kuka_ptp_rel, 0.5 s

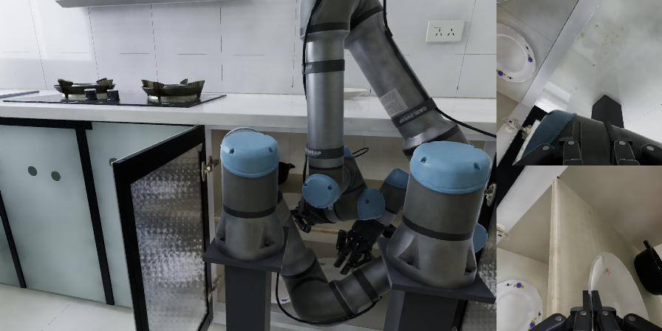R joints -20 -127 -149 -114 -70 134, 341 109 398, 59 67 -44, 66 -9 74, 4. L joints 19 66 -101 154 90 -198, 216 -46 306, -15 43 -89, -81 -57 -14, 27. Camera -577 49 863, 93 21 -31, 23 -97 0

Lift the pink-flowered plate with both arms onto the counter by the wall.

R: GRIP(0.0)
L: PTP_REL {A1 -0.50, A2 0.19, A3 5.02, A4 9.25, A5 -10.36, A6 -12.10}
L: GRIP(26.3)
